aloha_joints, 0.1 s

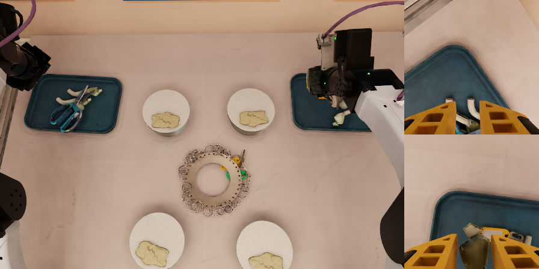R joints 3 127 105 -32 4 -5, 569 -289 94, 58 -4 -81, 7 -99 10, 25. L joints 8 145 145 -63 -6 -44, 583 401 112, 42 17 -89, 75 -62 24, 16. Camera 149 -6 773, 37 1 -93, 0 -100 -1
[0.133, 2.535, 2.529, -1.097, -0.104, -0.776, 0.17, 0.053, 2.225, 1.835, -0.554, 0.068, -0.080, 0.27]

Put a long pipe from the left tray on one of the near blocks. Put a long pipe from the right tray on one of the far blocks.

[0.067, 2.517, 2.504, -1.206, -0.086, -0.763, 0.34, 0.093, 2.195, 1.874, -0.640, -0.051, -0.233, 0.09]
